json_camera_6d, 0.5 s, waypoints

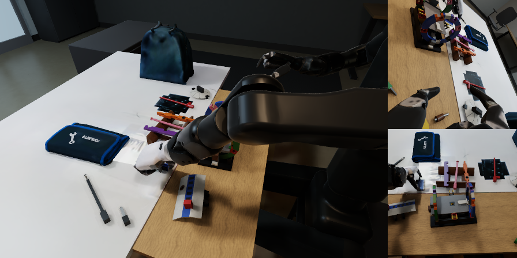R 269 -224 886, -79 62 -4, -61 -78 -11, 42, tips 9 86 177, 9 148 190, -6 89 119, -24 94 123, -44 99 121. L -111 117 734, 7 60 80, -95 -21 24, 76, tips -14 83 177, -13 178 178, 3 103 116, 23 104 115, 41 111 118. Camera 570, 0 -77 -63
{"right": {"position": [0.269, -0.224, 0.886], "rotation": [0.099, 0.068, -0.993, -0.611, -0.783, -0.115], "gripper": 0.042, "thumb": [0.009, 0.086, 0.177], "index": [0.009, 0.148, 0.190], "middle": [-0.006, 0.089, 0.119], "ring": [-0.024, 0.094, 0.123], "little": [-0.044, 0.099, 0.121]}, "left": {"position": [-0.111, 0.117, 0.734], "rotation": [-0.314, 0.775, -0.549, -0.947, -0.212, 0.242], "gripper": 0.076, "thumb": [-0.014, 0.083, 0.177], "index": [-0.013, 0.178, 0.178], "middle": [0.003, 0.103, 0.116], "ring": [0.023, 0.104, 0.115], "little": [0.041, 0.111, 0.118]}}

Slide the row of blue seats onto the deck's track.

{"right": {"position": [0.269, -0.223, 0.886], "rotation": [0.100, 0.068, -0.993, -0.612, -0.783, -0.115], "gripper": 0.044, "thumb": [0.009, 0.086, 0.177], "index": [0.009, 0.147, 0.190], "middle": [-0.006, 0.089, 0.119], "ring": [-0.024, 0.094, 0.123], "little": [-0.044, 0.099, 0.121]}, "left": {"position": [-0.110, 0.118, 0.735], "rotation": [-0.314, 0.775, -0.549, -0.947, -0.211, 0.243], "gripper": 0.036, "thumb": [-0.014, 0.088, 0.177], "index": [-0.013, 0.170, 0.180], "middle": [0.003, 0.103, 0.116], "ring": [0.023, 0.104, 0.115], "little": [0.041, 0.111, 0.118]}}
